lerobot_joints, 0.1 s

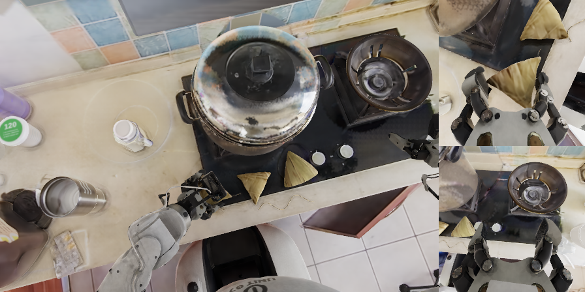R joints -118 -59 148 -129 -27 -19 64, 332 -476 209, 82 7 -57, 9 -100 0, 104. L joints -97 56 127 -121 75 -23 -47, 322 33 48, 39 -60 -70, -91 -36 -20, 98. Camera 248 24 863, 23 -6 -97, -24 -97 0
{"right_j1.pos": -118.0, "right_j2.pos": -59.5, "right_j3.pos": 147.5, "right_j4.pos": -128.7, "right_j5.pos": -27.4, "right_j6.pos": -18.7, "right_j7.pos": 63.5, "right_grip.pos": 86, "left_j1.pos": -97.1, "left_j2.pos": 56.3, "left_j3.pos": 127.5, "left_j4.pos": -121.3, "left_j5.pos": 74.5, "left_j6.pos": -22.9, "left_j7.pos": -46.6, "left_grip.pos": 81}

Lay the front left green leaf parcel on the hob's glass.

{"right_j1.pos": -118.0, "right_j2.pos": -59.5, "right_j3.pos": 147.5, "right_j4.pos": -128.7, "right_j5.pos": -27.4, "right_j6.pos": -18.7, "right_j7.pos": 63.5, "right_grip.pos": 87, "left_j1.pos": -102.0, "left_j2.pos": 60.9, "left_j3.pos": 131.3, "left_j4.pos": -115.2, "left_j5.pos": 76.4, "left_j6.pos": -26.4, "left_j7.pos": -45.2, "left_grip.pos": 61}
